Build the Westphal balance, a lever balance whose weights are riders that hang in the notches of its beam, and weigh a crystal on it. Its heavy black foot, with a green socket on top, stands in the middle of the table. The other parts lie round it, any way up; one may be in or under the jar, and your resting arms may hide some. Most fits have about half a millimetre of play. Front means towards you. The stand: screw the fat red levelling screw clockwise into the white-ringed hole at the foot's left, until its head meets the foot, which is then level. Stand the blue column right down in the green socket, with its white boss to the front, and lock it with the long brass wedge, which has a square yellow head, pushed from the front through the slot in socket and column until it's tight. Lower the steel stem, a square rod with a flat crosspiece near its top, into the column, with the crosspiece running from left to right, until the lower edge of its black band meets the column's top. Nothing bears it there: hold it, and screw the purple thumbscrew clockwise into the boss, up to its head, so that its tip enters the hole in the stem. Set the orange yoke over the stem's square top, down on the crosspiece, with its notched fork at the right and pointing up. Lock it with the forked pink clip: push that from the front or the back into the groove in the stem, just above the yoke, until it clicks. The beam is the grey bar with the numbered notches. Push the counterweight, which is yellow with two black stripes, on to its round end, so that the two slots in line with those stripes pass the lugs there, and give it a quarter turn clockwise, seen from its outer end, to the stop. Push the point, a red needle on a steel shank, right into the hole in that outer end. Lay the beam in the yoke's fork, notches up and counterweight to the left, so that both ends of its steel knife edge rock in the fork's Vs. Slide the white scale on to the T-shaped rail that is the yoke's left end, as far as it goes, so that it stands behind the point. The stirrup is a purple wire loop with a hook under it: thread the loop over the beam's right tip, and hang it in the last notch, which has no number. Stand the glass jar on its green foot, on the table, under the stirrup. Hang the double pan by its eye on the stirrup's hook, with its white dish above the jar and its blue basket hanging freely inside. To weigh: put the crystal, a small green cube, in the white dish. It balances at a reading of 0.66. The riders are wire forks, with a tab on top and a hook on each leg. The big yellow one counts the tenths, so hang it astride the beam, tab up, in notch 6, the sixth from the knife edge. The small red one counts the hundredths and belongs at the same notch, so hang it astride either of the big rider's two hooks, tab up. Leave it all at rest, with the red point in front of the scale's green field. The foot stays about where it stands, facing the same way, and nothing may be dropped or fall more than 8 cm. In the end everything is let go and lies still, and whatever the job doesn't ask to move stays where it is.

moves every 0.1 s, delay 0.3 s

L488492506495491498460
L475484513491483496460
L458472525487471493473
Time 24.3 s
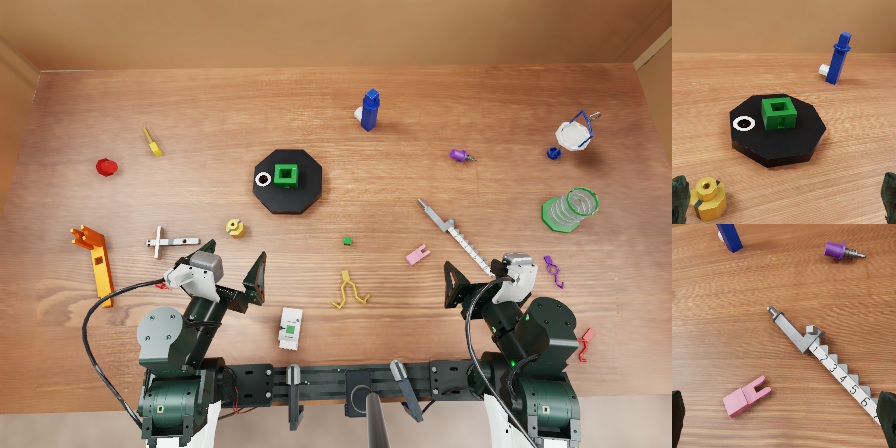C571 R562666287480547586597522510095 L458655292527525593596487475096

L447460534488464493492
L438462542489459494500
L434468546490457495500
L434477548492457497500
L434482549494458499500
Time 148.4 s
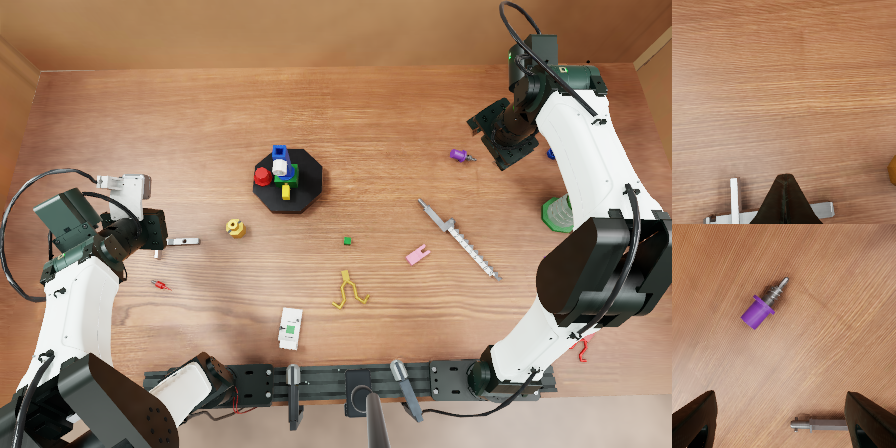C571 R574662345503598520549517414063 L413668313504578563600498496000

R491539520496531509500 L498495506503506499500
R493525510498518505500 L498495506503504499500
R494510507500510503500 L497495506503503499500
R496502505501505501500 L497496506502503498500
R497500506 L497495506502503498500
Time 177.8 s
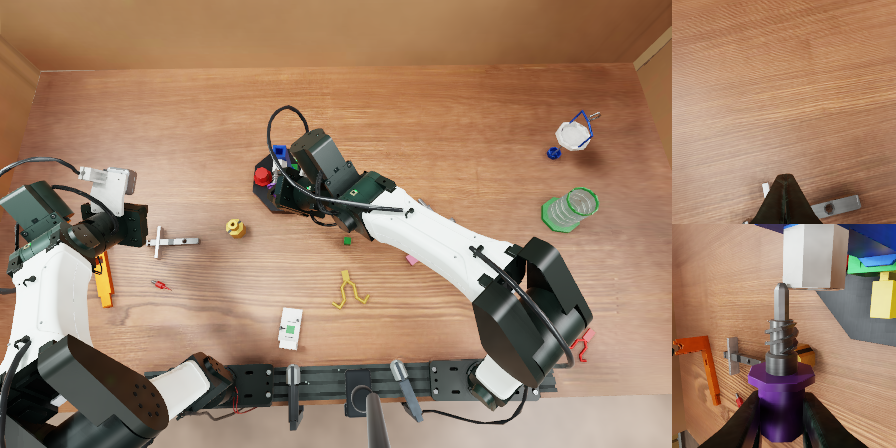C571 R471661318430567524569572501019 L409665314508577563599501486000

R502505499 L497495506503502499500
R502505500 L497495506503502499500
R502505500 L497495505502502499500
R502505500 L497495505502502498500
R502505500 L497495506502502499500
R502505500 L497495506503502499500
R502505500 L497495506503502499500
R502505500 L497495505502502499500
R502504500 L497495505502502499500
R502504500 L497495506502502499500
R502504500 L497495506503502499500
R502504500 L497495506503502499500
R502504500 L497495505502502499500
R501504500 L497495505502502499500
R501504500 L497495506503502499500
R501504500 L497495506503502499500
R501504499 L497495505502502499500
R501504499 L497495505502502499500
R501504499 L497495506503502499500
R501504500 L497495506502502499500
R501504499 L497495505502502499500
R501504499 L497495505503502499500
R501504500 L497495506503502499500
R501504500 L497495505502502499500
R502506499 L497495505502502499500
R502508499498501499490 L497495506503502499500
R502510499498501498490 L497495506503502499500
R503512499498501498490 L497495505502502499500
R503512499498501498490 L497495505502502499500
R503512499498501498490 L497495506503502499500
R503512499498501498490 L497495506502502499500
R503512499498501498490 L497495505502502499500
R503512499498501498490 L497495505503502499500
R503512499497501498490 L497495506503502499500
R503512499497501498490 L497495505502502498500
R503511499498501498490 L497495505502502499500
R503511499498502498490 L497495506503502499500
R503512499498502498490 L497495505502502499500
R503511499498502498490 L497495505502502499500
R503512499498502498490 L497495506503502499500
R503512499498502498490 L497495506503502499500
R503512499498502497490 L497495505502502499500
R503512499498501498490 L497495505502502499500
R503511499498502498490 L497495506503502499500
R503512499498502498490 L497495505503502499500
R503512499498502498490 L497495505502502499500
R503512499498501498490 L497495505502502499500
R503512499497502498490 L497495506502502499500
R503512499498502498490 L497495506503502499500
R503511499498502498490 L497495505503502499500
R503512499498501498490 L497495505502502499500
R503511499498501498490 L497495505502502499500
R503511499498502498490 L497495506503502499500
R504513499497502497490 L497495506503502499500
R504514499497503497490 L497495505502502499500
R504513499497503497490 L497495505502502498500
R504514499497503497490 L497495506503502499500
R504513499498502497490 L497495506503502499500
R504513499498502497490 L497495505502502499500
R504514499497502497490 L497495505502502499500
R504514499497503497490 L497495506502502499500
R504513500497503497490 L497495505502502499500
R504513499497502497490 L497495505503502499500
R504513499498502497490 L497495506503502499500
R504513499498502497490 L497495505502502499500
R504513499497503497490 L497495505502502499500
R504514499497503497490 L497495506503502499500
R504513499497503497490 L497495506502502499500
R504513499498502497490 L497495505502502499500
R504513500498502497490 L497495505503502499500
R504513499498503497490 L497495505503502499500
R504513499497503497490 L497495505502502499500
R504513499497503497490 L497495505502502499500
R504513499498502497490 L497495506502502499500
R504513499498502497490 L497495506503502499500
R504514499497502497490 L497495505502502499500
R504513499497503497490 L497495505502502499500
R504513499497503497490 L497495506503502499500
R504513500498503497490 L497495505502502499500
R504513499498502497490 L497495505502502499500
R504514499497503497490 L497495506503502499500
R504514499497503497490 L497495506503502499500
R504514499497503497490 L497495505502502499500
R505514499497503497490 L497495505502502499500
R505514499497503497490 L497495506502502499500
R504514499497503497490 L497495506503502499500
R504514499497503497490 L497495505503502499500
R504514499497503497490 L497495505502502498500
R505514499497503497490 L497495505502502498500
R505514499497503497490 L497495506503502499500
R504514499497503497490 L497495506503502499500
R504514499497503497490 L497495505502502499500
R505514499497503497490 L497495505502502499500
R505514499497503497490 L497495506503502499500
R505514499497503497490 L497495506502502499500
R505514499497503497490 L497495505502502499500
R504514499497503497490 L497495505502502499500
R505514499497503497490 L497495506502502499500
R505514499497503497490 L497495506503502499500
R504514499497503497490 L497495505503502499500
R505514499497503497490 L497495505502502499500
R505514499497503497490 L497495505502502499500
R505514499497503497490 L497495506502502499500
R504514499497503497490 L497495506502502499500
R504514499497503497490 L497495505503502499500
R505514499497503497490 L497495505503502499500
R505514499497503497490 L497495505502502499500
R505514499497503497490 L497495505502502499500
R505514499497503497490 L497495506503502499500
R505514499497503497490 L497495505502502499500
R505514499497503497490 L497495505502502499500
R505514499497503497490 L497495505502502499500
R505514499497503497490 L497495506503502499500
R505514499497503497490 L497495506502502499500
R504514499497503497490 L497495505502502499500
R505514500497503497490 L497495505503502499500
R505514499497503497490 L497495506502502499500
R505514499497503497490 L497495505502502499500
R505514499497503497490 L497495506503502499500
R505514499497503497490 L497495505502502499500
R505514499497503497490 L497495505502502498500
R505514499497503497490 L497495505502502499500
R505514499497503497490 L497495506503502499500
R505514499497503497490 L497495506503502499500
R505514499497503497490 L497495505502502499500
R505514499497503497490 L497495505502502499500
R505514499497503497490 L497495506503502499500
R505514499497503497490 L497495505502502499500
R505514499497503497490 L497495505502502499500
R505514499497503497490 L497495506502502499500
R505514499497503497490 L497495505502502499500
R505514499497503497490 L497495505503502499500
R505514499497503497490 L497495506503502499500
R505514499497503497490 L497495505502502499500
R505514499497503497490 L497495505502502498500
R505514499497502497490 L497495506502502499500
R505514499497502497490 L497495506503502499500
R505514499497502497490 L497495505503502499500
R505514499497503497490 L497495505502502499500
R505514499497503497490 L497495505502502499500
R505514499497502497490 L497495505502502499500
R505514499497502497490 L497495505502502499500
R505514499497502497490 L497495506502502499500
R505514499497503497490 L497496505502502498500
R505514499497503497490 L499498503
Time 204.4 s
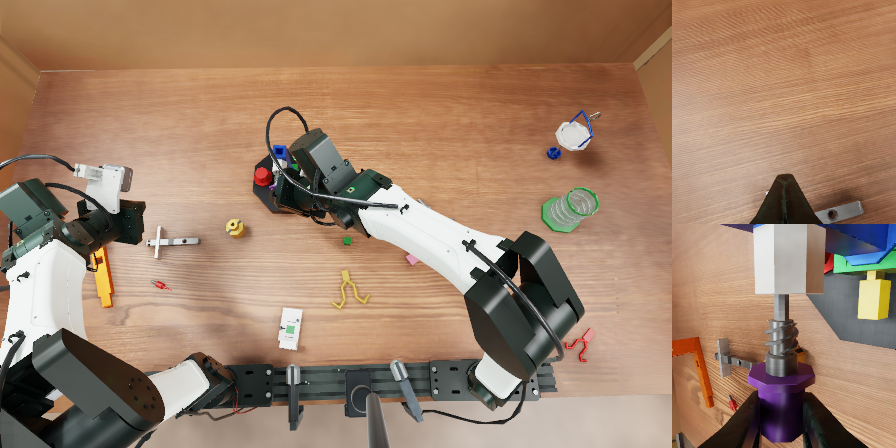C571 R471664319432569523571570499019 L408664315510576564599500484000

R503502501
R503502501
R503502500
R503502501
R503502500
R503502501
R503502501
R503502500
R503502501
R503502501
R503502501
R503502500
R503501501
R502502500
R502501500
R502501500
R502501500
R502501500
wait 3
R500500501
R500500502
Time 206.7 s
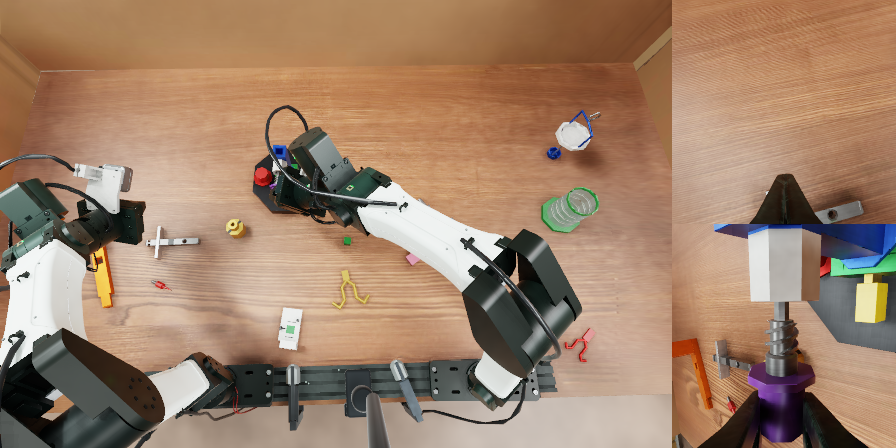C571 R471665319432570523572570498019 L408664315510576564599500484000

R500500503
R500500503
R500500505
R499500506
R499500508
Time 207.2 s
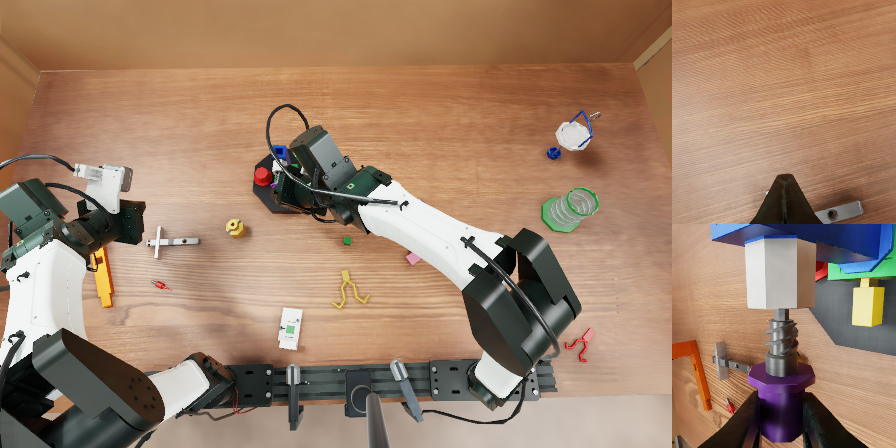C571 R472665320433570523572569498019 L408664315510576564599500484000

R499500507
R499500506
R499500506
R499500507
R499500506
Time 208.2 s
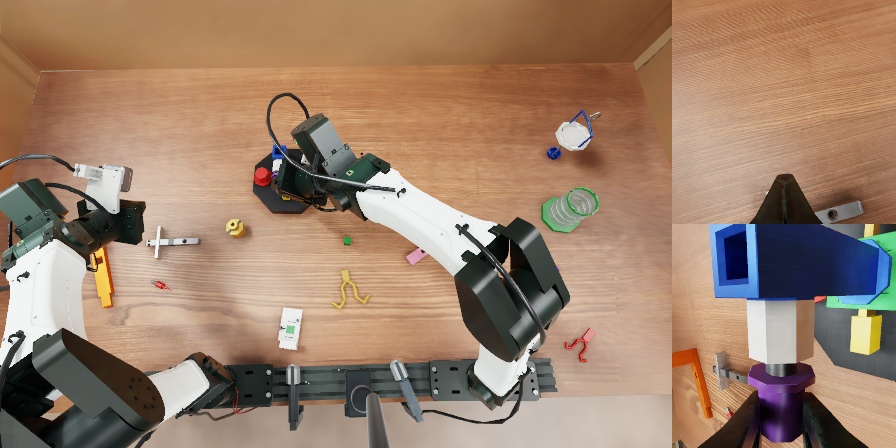C571 R472665325433570523572569498019 L408664315510576564599500484000

R499499500500499501517
R499500500500499500512
hold
hold
R499502498
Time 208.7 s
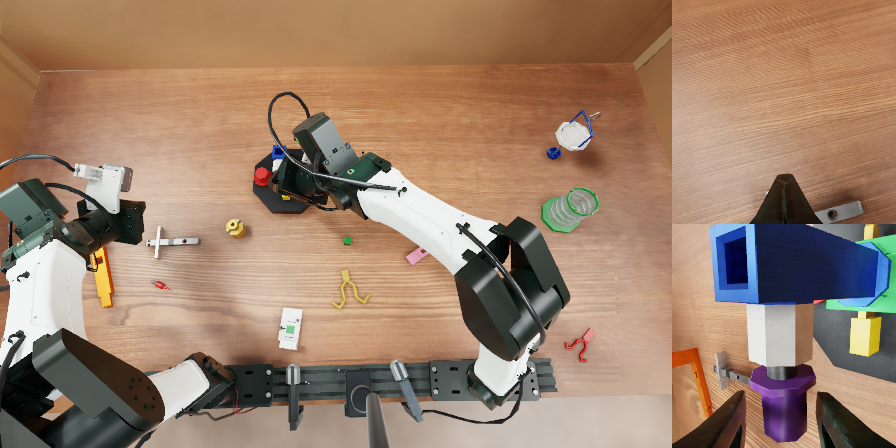C571 R472665325432570523572570498035 L408664315510576564599500484000

R499502498
R499502498
hold
hold
hold
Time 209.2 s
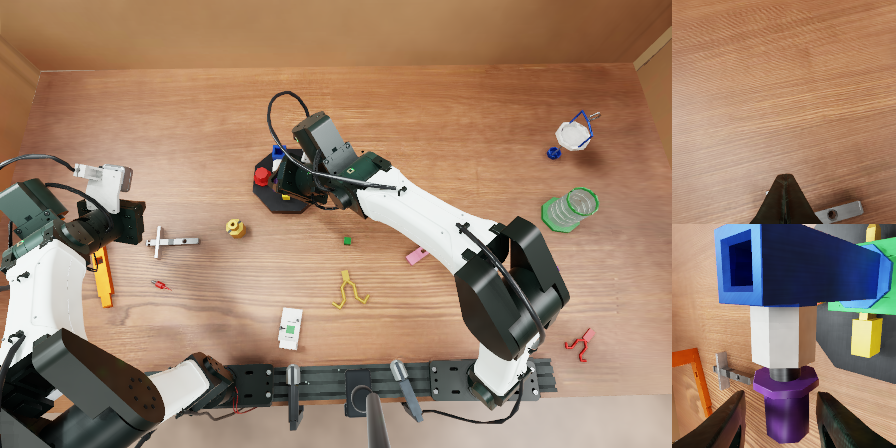C571 R472665325432570523572570499035 L408664315510576564599500484000

hold
R505495497
R515485493500501500500
R520480491
R517478493
R511481494502500502500
R507489494
R506495494
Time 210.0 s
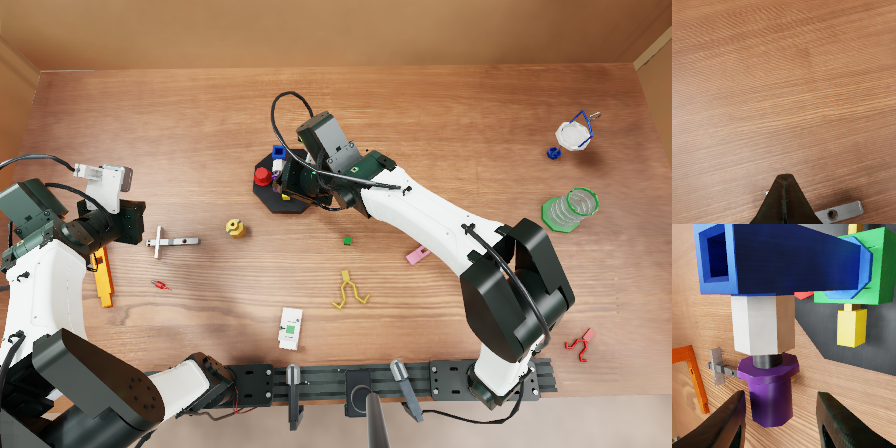C571 R474664324434572522573568497035 L408664315510576564599500484000

R506495495
R506495495
R506495495
R506495496
R506495496
R506494496
R506495495
R506494495
R506495495
R506495496
R506495495
R506495495
R506495495
R506495496
R506495496
R505494496
R505494496
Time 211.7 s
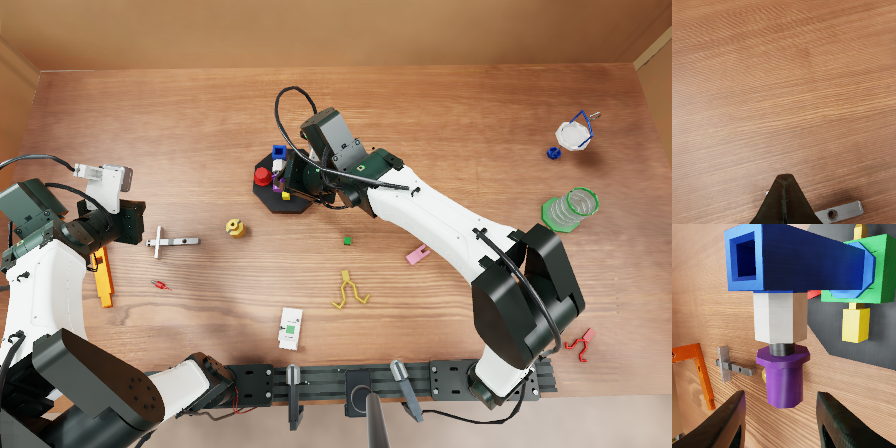C571 R475661324433571522572569498035 L408664315510576564599500484000

R504494496
R504494496
R504494496
R504494496
R504494496
R504493496 L500502498496491497540
R503494498 L499504496492483493540
R502496499 L498506493485470487540
R502500499 L498507492482462484518
R502500499 L494505494480455484509
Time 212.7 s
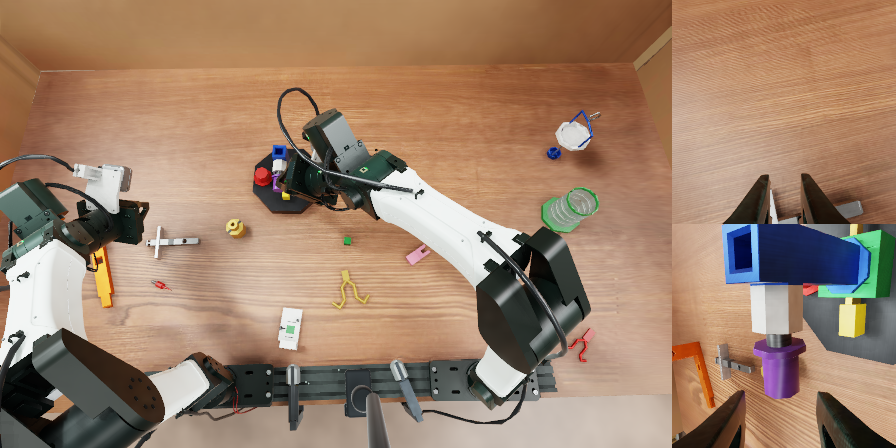C571 R476660323433570522572569498035 L408664315509577563599498488027

R502500499 L491506493479452484500
L491509492478450483500
L491509492478449484500
L492508493478449484500
L492507493479450485500
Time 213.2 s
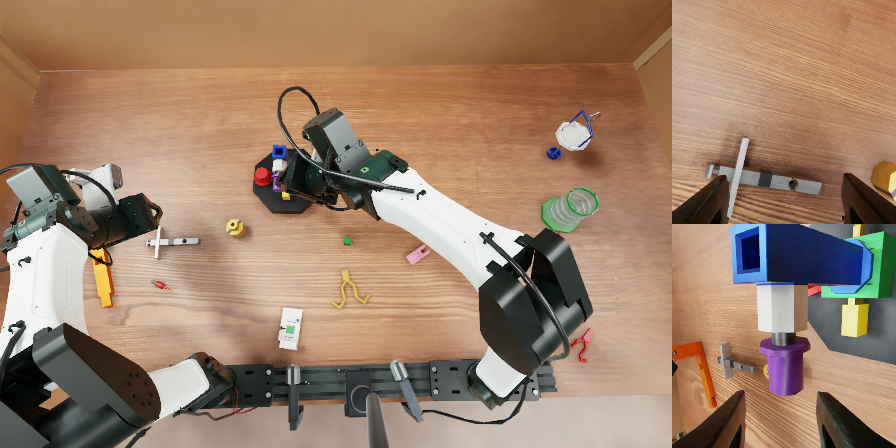C571 R476660323432570522572570498035 L408667311504590543591479535056

L493507494479450486500
L494507494479451486500
L495508494479451486500
L495509494478451486500
L498519496483461490500
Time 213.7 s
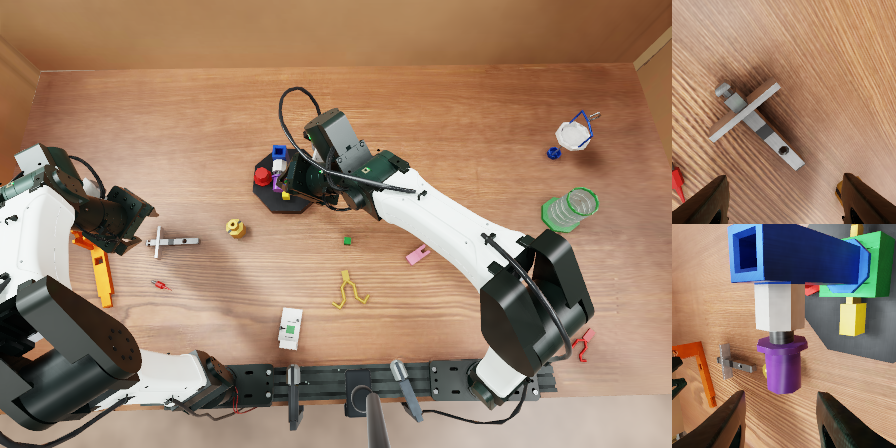C571 R477660323432570522572570498035 L407671306511598516548481586056

L499528498489471495500
L503522498493482497500
L504514495495490498500
L504510494496494498500
L504508494497497499500
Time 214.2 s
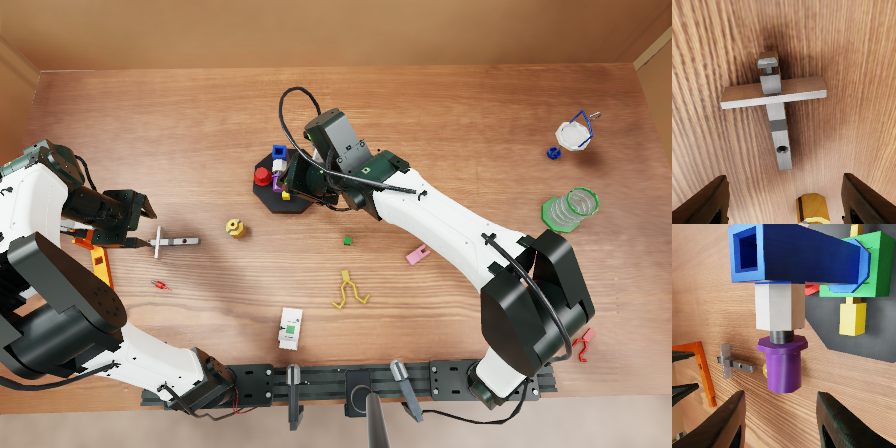C571 R477660323432570522572570498035 L406677305522598502502497600056

L503508494497498499500
L503508494497498499500
L503507494497499499500
L503507494497499499500
L503507494497499499500
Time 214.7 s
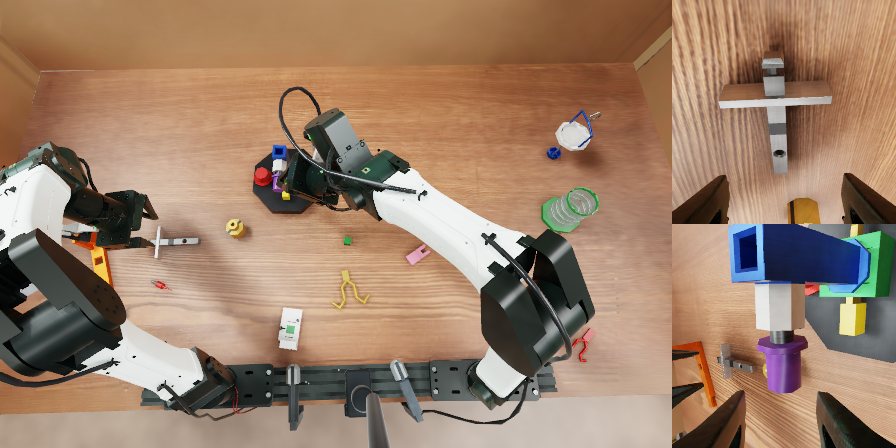C571 R477660323432570522572570498035 L407678305523597502496499600056

L503507494497499499500
L503507494497499500500
L502507495497499500500
L501505497
L500504498
L500504498
L500503498
L500503498
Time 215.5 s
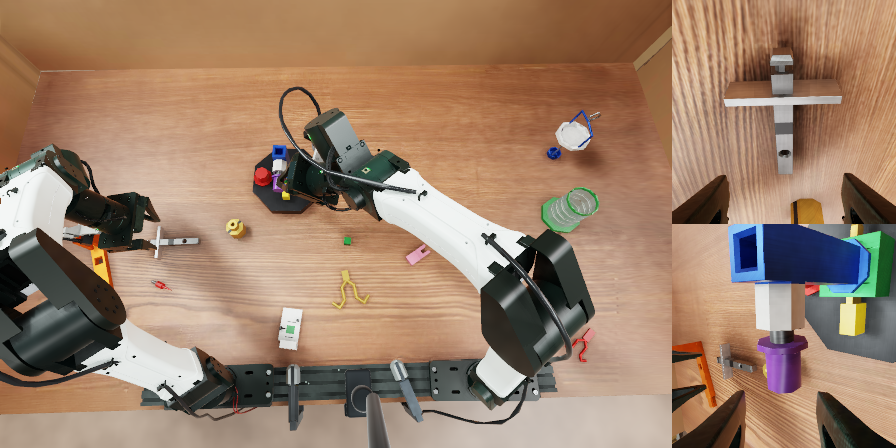C571 R477660323432570522572570498035 L408679304524597501495500600056

L500502499
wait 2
L501507499
L502511500500499501500
L503512499
L503509499
L503508499
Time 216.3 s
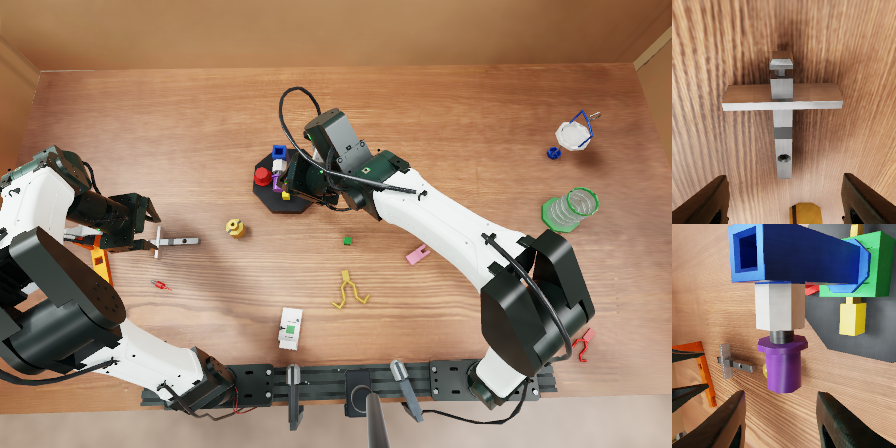C571 R477660323432570522572570498035 L408681305524597501494500600056

L504508500
L504508500
L504508500
L504507500
L504504500
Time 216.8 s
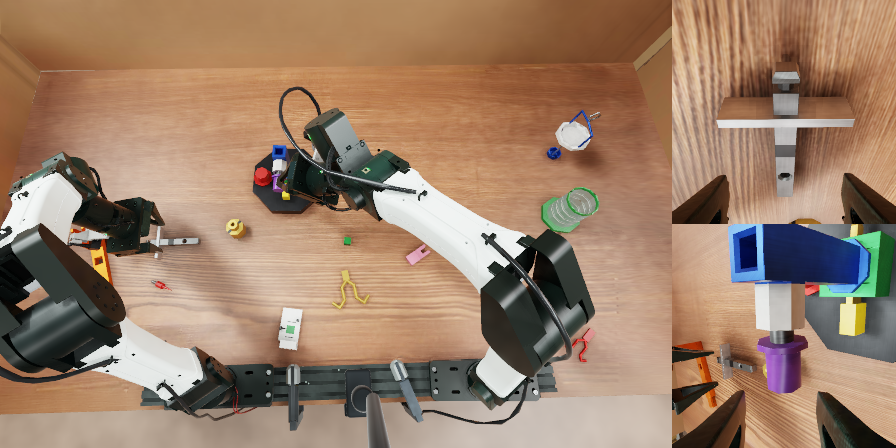C571 R477660323432570522572570498035 L408685304523597502493500600056

L503502500
L502500501
L502500501
hold
hold
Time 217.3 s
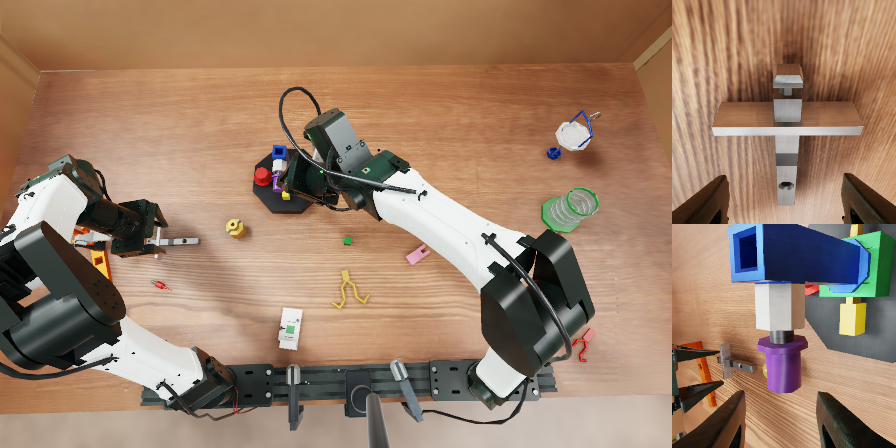C571 R477660323432570522572570498035 L409687304523597501493501600056

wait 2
L501506500
L502511500
L503514499
L504512498
L503510499
L502506499
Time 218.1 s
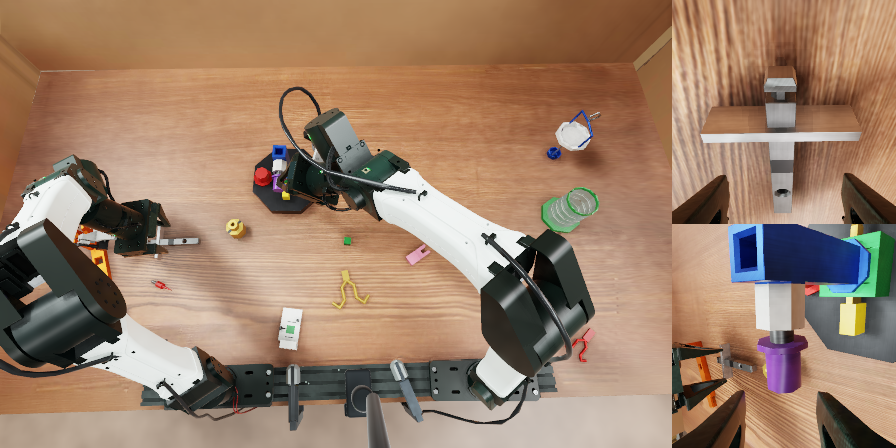C571 R477660323432570522572570498035 L409689305523597501493500600056

L502506500
L502507500
L502508500
L502507499
L501504499
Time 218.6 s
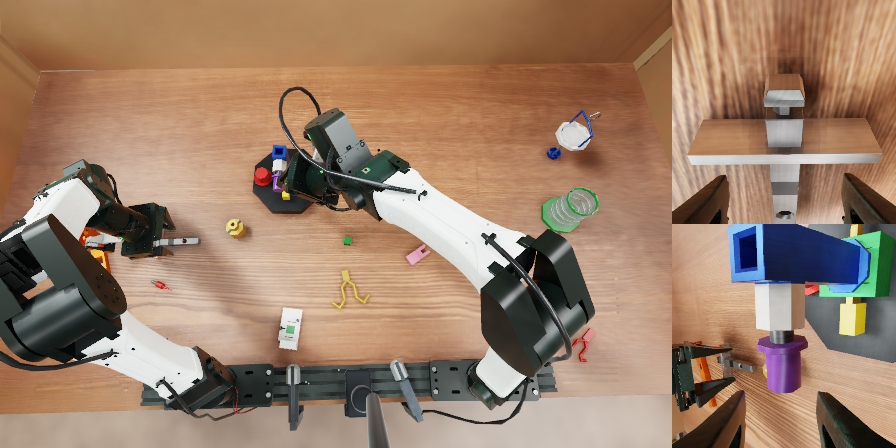C571 R477660323432570522572570498035 L410693305523597501493500600056

L501502499
hold
hold
hold
hold
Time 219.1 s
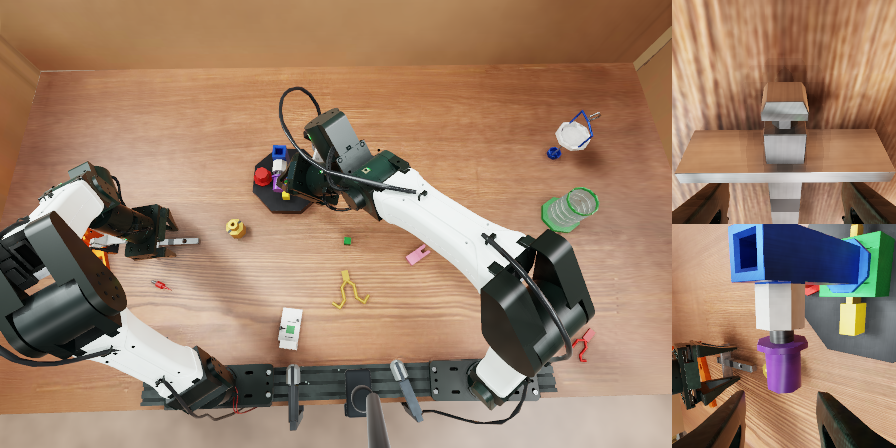C571 R477660323432570522572570498035 L411695304523597501493501600056

L500500500500500500460
L500500500500500500460
L500500500500500500469
L500500500500500500488
L500500500500500500493
L500500500500500500493
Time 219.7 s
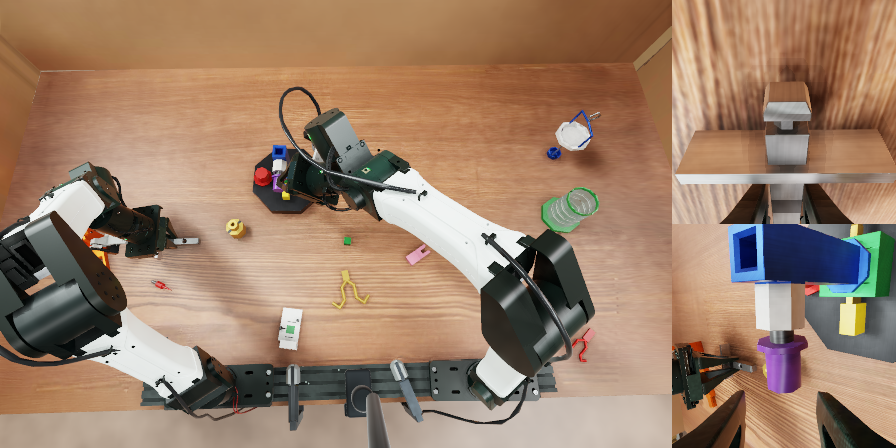C571 R477660323432570522572570498035 L411695304523597501493501600015

L500500500500500500493
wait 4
L500486501
L500473501501501501490
L498466519508508513490
L494460542517515526490
L493458558524521537490
L493463555523522540490
L492471547519521542490
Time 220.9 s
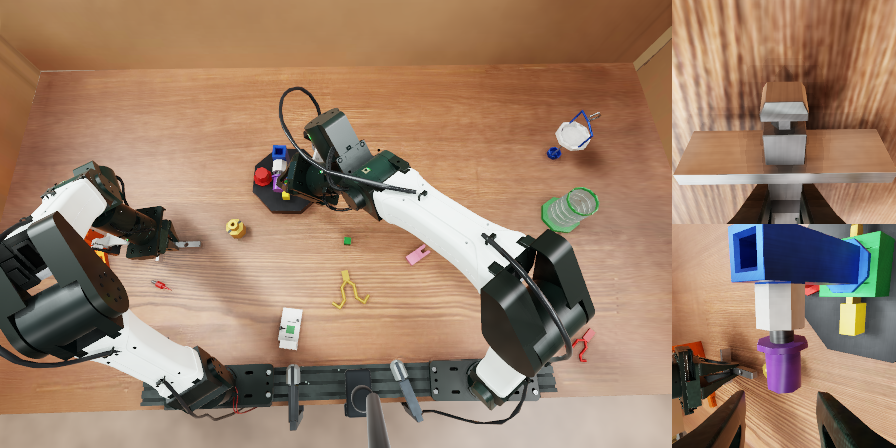C571 R477660323432570522572570498035 L412693305519598499498502600013

L491474542517521543490
L489472543517522545490
L488467544518522546490
L488465544517522547490
L489468542515522548490
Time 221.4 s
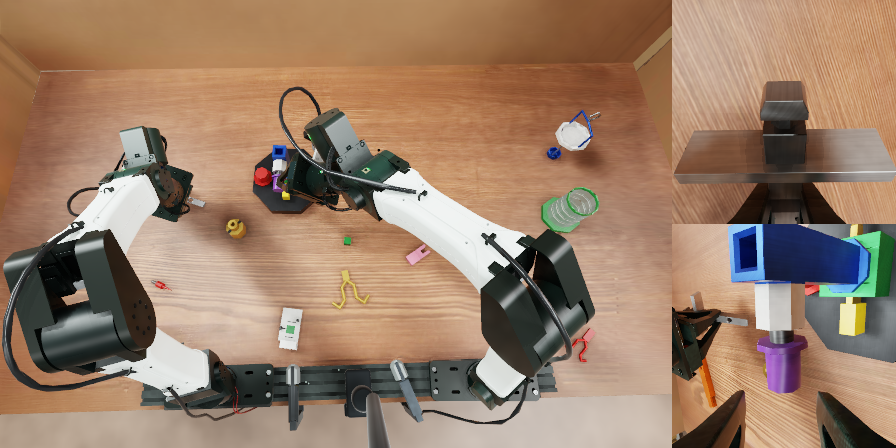C571 R477660323432570522572570498035 L413685331475590534535475591013

L491476541512521549490
L494488538508520549490
L495508526501515539490
L497523515496511530490
L498519506494506518490
